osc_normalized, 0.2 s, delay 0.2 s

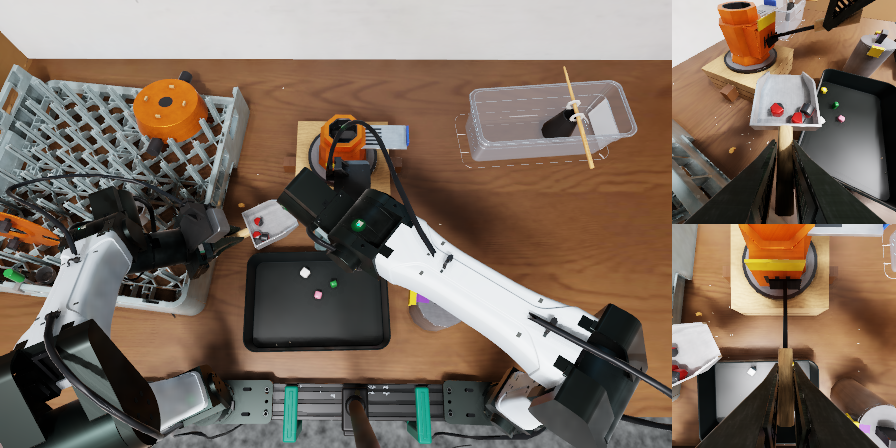R 287 19 163, 44 0 -90, 0 -100 0, 14. L 274 217 121, 35 -76 -55, -91 -42 0, 14. Camera 64 35 789, 33 1 -94, 1 -100 0

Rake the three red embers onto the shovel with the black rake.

[-0.003, -0.001, -0.004, 0.000, 0.000, 0.000, 1.00, 0.000, 0.000, 0.000, 0.000, 0.000, 0.000, 1.00]
